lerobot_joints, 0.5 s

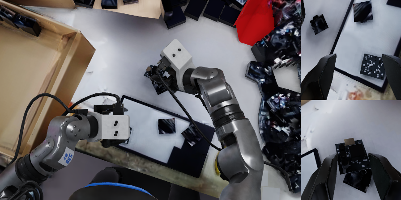R joints -60 -23 41 43 39 32 40, 350 -18 54, 24 70 -68, 77 -56 -31, 38. L joints -18 44 -27 -37 11 47 -56, 214 49 79, 21 -60 -77, -98 -10 -18, 58. Camera 129 -21 888, 18 2 -98, 10 -99 0
{"right_j1.pos": -59.9, "right_j2.pos": -23.2, "right_j3.pos": 40.7, "right_j4.pos": 43.3, "right_j5.pos": 38.8, "right_j6.pos": 31.9, "right_j7.pos": 39.6, "right_grip.pos": 47, "left_j1.pos": -18.4, "left_j2.pos": 44.4, "left_j3.pos": -26.9, "left_j4.pos": -37.2, "left_j5.pos": 11.2, "left_j6.pos": 47.4, "left_j7.pos": -55.7, "left_grip.pos": 70}

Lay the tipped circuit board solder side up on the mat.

{"right_j1.pos": -57.5, "right_j2.pos": -25.7, "right_j3.pos": 32.7, "right_j4.pos": 47.2, "right_j5.pos": 50.5, "right_j6.pos": 40.0, "right_j7.pos": 49.4, "right_grip.pos": 38, "left_j1.pos": -9.3, "left_j2.pos": 38.9, "left_j3.pos": -15.4, "left_j4.pos": -36.4, "left_j5.pos": 4.9, "left_j6.pos": 35.1, "left_j7.pos": -49.7, "left_grip.pos": 72}
